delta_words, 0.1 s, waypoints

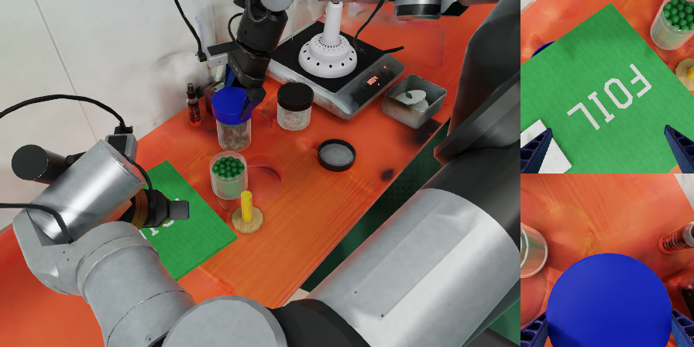R -62 649 751, -39 91 -16, -40 0 92, 96. L -196 589 403, -3 82 57, 100 0 6, 103. Camera 772, 0 77 64, 100 0 0

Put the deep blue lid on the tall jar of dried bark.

R down 3 near 1 tipaway 0 close 18 L right 0 open 1
